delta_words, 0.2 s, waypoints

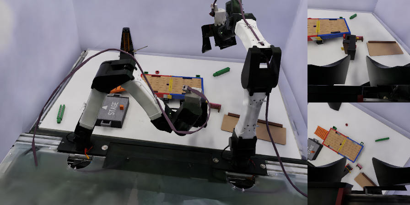R 261 589 1101, -33 64 69, 92 4 40, 90. L 191 760 857, 49 16 86, 87 -17 -46, 54. Camera 863, 0 63 77, 100 0 0

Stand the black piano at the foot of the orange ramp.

R open 1 L left 8 down 20 away 9 tipaway 2 ccw 2 tipleft 4 close 1
